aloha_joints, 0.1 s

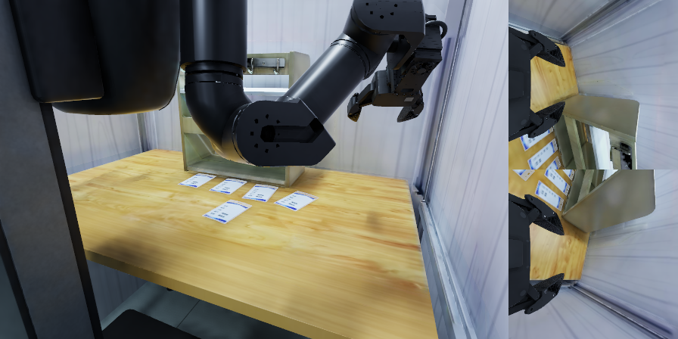R joints 6 -4 -42 -135 35 54 85, 379 -441 225, 78 20 -60, 25 -97 1, 92. L joints 25 1 24 -157 -11 63 -43, 386 305 242, 86 -18 -48, -22 -97 -4, 87. Camera -373 -448 329, 87 39 -31, 41 -91 0
[0.430, 0.024, 0.414, -2.734, -0.193, 1.105, -0.751, 0.94, 0.106, -0.075, -0.738, -2.355, 0.603, 0.945, 1.477, 1.00]

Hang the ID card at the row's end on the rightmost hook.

[0.644, -0.003, 0.276, -2.730, 0.023, 0.820, -0.374, 0.77, 0.200, -0.001, -0.588, -2.477, 0.650, 1.103, 1.289, 0.95]
